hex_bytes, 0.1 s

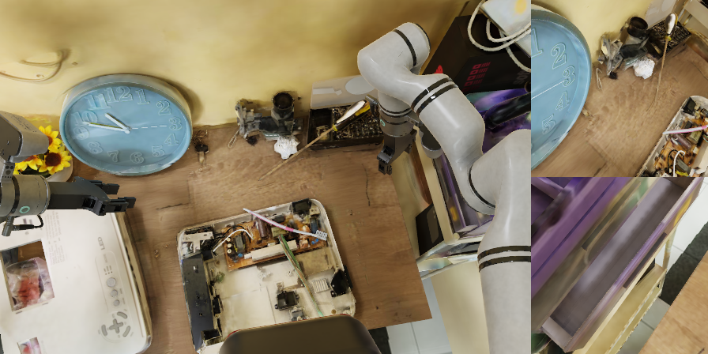R 259 810 341, 26 96 -7, -68 13 -72, 55. L -247 709 230, 55 80 25, 74 -32 -59, 43. Camera 962, 0 94 35, 100 0 0

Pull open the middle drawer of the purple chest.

84981E80784283872922280080080080080080050A
